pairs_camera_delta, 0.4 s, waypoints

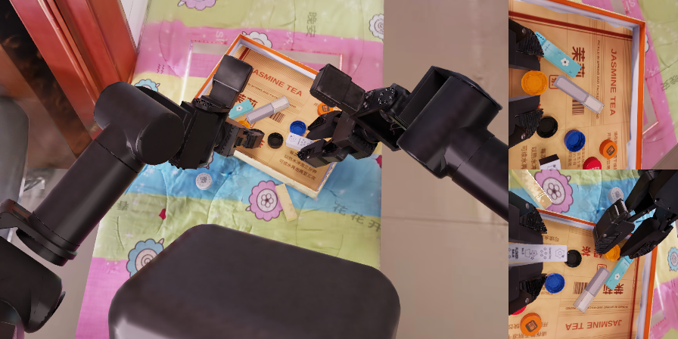R 99 -47 1028, -51 13 85, 38 -85 36, 22. L -26 -78 1067, 27 -12 96, 87 45 -19, 29. Camera 1002, 0 -39 -92

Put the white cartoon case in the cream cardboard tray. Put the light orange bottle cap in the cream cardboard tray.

R: position x=+2 y=+17 z=+40 rotation rx=-0.4 ry=-0.6 rz=-1.1 grip=+13 | L: position x=+2 y=+9 z=+21 rotation rx=-0.2 ry=-0.2 rz=-1.1 grip=+13
